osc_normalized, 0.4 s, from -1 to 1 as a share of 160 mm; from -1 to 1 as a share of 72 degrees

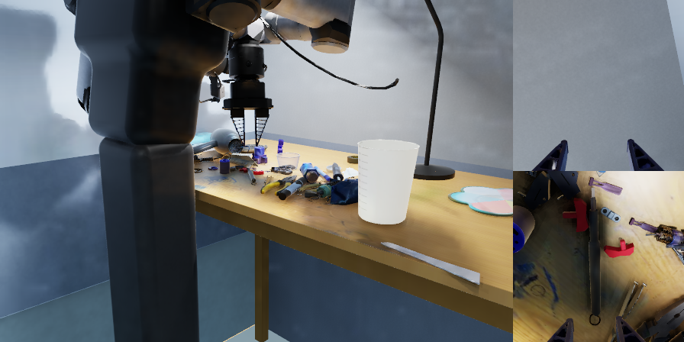R 227 -26 85, -8 -11 -99, 81 -59 0, 30. L 479 252 269, 97 18 -14, -13 95 28, 42. Camera -521 -820 277, 68 70 -24, 72 -70 0

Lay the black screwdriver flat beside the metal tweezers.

[-0.037, -0.033, -0.306, -0.001, 0.002, -0.015, 0.43, 0.000, 0.000, 0.000, 0.000, 0.000, 0.000, 0.18]
